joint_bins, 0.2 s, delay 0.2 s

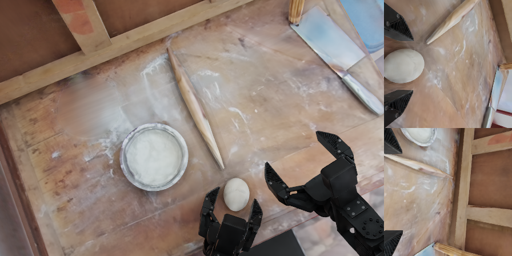R joints 59 -11 -3 -143 -6 24 0, 276 -235 199, 82 9 -57, 14 -99 4, 108. L joints 19 11 -47 -93 -6 17 8, 233 -119 29, 60 -54 -60, -66 -75 0, 80. Camera 188 5 1090, 21 -9 -97, -39 -92 0

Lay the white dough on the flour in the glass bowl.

128 128 128 128 128 128 128 255 121 130 122 133 135 126 133 188
